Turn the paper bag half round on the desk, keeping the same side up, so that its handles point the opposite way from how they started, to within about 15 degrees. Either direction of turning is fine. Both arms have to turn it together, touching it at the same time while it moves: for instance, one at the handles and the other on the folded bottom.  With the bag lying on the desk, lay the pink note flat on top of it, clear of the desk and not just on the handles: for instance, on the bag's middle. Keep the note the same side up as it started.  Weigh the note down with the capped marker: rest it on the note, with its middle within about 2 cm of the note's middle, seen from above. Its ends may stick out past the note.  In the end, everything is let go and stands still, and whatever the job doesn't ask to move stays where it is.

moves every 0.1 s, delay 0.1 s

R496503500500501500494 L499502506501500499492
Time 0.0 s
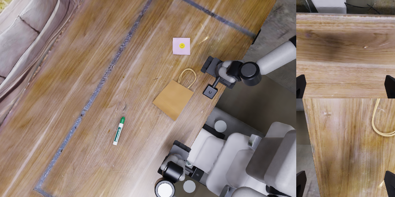C583 R569813312499600504415497552089e644727329 L526814230501600502450502413089e547757148

R492505498500501499494 L496504510502499499492
R491506497500501499500 L495504511502499499495e494499507
R490506496501501499484 L494504510502499499477e493494507
R490507497501502498484e481504500 L492502513503499500477
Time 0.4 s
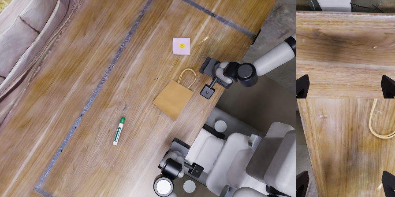C583 R567815312499600505416496554075e640729329 L527816234505600505450507414069e546759151

R489507496500502499493e481503500 L490502513503498500489
R487505496500501500500 L497504515503499498500e494499509
R486504498501501500500 L496505513502499498500e492495509
R488505498501502499500 L492502514503498500500
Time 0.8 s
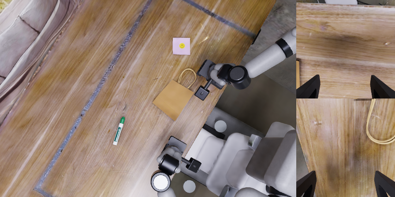C583 R563819311502600506417498556066e634732330 L526819240507599508451510414056e544760154

R489504497 L491501513503498500500
R489505497500501499482 L495503513503498498475
R490506497500502498482 L495505513503499498475e494498509
R489507496501502499491 L496505514503499499487e494497510
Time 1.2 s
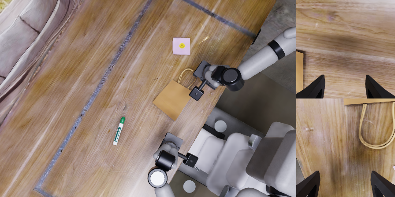C583 R560821311503600507418498558052e630735329 L523820244507599512453514413038e543762157

R488506496501502499500 L493502514503499500500
R488507497 L492502515503498499500
R488506497500501499500 L494504514503498498500
R489506496500502499500 L495504514503499498500
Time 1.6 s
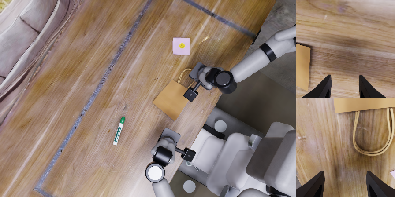C583 R556824311505600509420499560047e624739329 L521822250509598516455519413031e541763161

R489505496 L497504513
R489506496500501499485 L497504513503499499479e496501509
R490506497501502499485 L497504512503499499479e496500508
R491505496501502499492 L495503510502499499489
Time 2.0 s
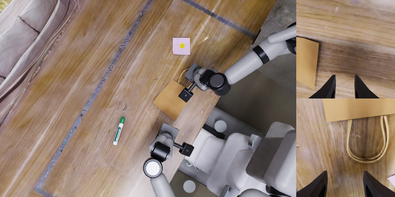C583 R552827310506599510422499562036e620741328 L521823255511597520455523413015e541766165

R491504496e487501496 L494502510502499499500
R492504497 L496503510
R493503497500501499500 L497503508502499499500
R492502497 L498502508
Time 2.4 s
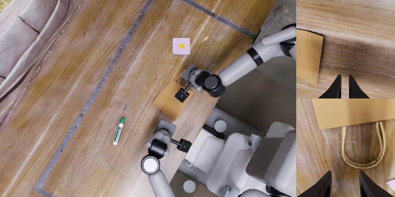C583 R550829310508599510423499564031e615743326 L519825259512597523457525413008e540768168

R493502497 L498503507501500499500
R494502498500501499500 L497503506501500499500
R495502497 L497502505
R495501496 L497501505501499499500
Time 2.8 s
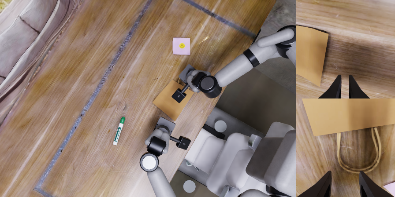C583 R548830310508599511424499564031e613744325 L519826262513596524458527413008e540769170

R496501497 L498501504
R497502498500501499494 L498501504501500500492
R496502498500501499494 L497501504502500500492
R496501497 L497502504
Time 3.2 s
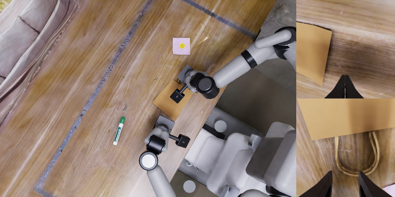C583 R547831310509599511424500565027e611745325 L518826263513596525458528414000e540770172

R496501497 L497502504
R496502498 L497501504501499499500
R496502498500501499500e492497496 L497501504
R496502497e491497496 L497501504
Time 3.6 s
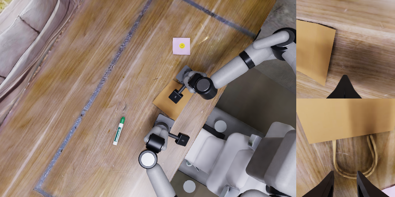C583 R545832310510599511425500566025e610745324 L518827265514595526459530414000e540772173

R495500497 L497501504501499499500
R494499498 L497501503
R496499498 L497500501
R497499498 L497499500
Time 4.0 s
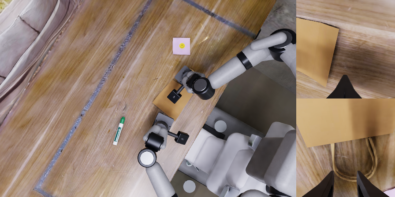C583 R545833309511599511425500567025e608745323 L518828267515595527459531414000e540772174

R498499498 L497499499
R498499498 L497499500
R498499498 L497499500
R498499498 L498499500
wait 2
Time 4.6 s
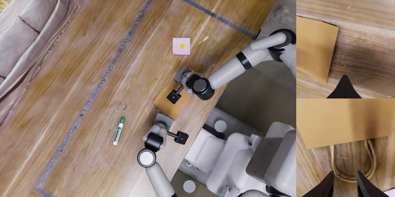C583 R544833309510599511425500566025e608745323 L517828267515595527460531414000e540772175

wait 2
R502501500 L499502505501500500507
R503501500 L498504511
R505502500 L498505514
R504502499 L500503510
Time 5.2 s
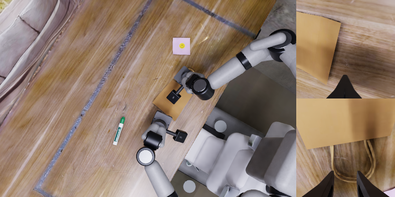C583 R544833309510599511425500566025e608745323 L516829269515595528460532414000e539773177

R505503500 L499503509
R506503500 L498505511
R508504499 L499506514
R508504499 L501505515
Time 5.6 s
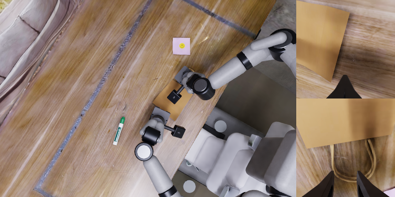C583 R545833309509599512425499566025e608745323 L515830273514595529460532414000e539775182

R508505499 L501506514
R507504500 L500506514
R506503499 L501505511
R506504499 L501505511
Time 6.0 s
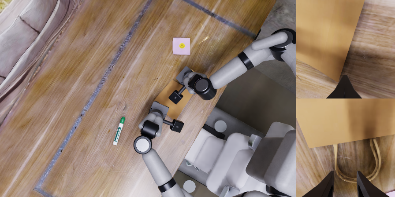C583 R546834309509599512425500566025e609745323 L514832279514595529460532414000e539776188

R506505499e500497500 L501506510
R507505500e500497500 L501506511
R505503502 L500505511
R501501503 L500504510
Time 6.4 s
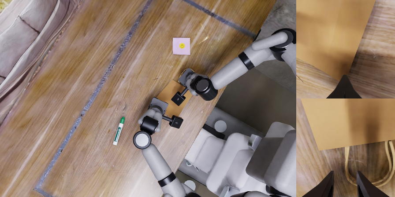C583 R549836307511599510425502566025e610745324 L513834283514595528460532414000e539777193

R502501503 L500504508
R503502503 L500504507
R502502502 L499503506
R502502501 L500502506
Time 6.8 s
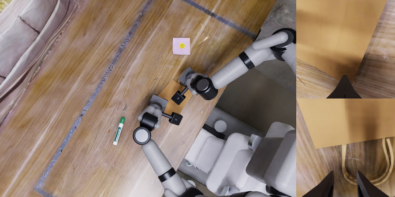C583 R549837308511599511425501566025e610745324 L513836285515595528460532414000e539777196

R502503501 L500503504
R502505501 L500504502
R502506501 L499505501
R501505501e498499499 L500506501
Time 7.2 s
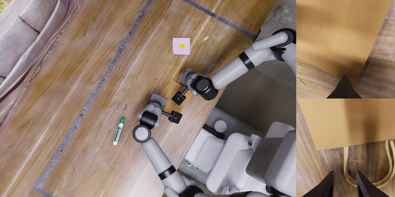C583 R550838308511599510425501566025e610746324 L512837287514595528460532414000e539778198

R500505502e497499499 L501506501
R502505501 L501505501
R499504500 L500505501
R500505500 L501506501
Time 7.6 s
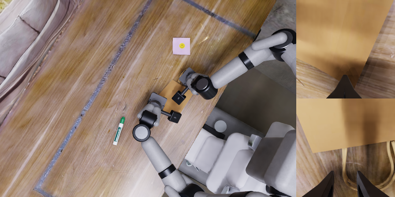C583 R550839309510599511425500566025e610746323 L512838288514595528459532414000e539778199

R501505500 L501506501
R501506499 L502506500
R501506499 L501506499
R500505499 L501505500
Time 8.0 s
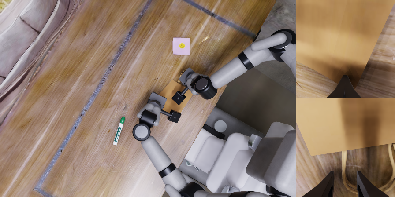C583 R550841309511599511425501566025e610747323 L512840288514595529459532414000e540778200

R500503499501500500495 L502503499
R500501500501500500495 L502503499
R500501500500500500495 L502503499
R501501501500501500495 L502502499
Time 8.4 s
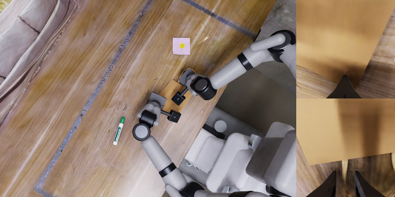C583 R549841308510599511425501566020e609748323 L512840288514595529459532414000e540779200

R501501501501501500495 L501502499
R501501501501500500495 L501502499
R499500501500500501495
R499500500500500500495
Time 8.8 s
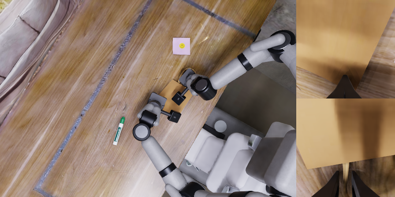C583 R550842309511599511425500566013e609748323 L512841288514595529459532414000e540779200

R500500499500500500495e498497499
R500500500500500500495
R500500499500500500495
hold
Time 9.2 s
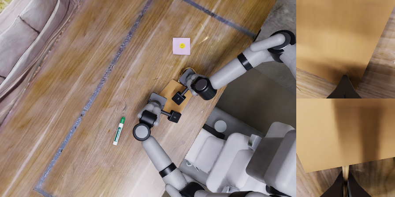C583 R550842309510599512425500567003e609748323 L512841288514595529460532414000e540779200

hold
hold
R500500500500500500507
hold
hold
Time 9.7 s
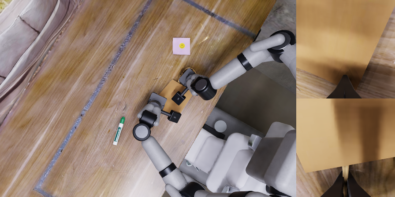C583 R550842309510599512425500567003e609747323 L512841288514595529460532414000e540779200

hold
R499498502500497500500 L501498499
R498496503500495500500 L502497497
R495495506500491500500 L503497494
R493495511500488500500 L503499491
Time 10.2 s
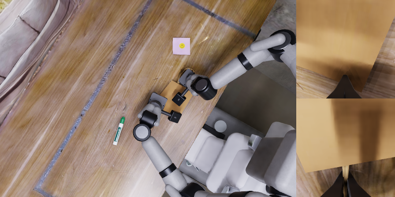C583 R549841308509599511420500560003e609745323 L513840287514595529459533415000e540779198

R490495514501485500500 L505500489500500500500
R489496514501484500500 L507501488
R493498511501489500500 L506502491
R493498509501489500500 L506502491500500499500
